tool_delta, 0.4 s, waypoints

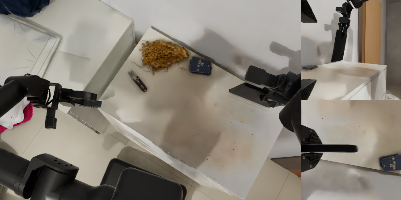R 400 968 251, 5 98 17, 38 -18 91, 15. L -183 1078 251, 99 0 -10, 0 100 0, 103. Camera 1200, 0 97 23, 100 0 0

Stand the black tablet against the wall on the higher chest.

R494520501505497510485 L500500500500500500499
